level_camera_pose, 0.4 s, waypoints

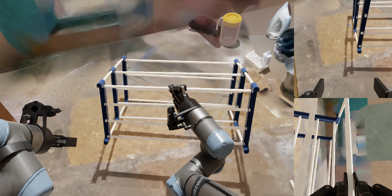R 40 655 617, -40 13 91, 1 -99 15, 12. L -334 636 394, 3 87 49, 99 2 -11, 88. Camera 1057, -6 75 66, 100 8 0
R510664404460513591501401515012 L416659349503587549599502489088

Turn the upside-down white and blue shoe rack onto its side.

R507687378461508592501400509000
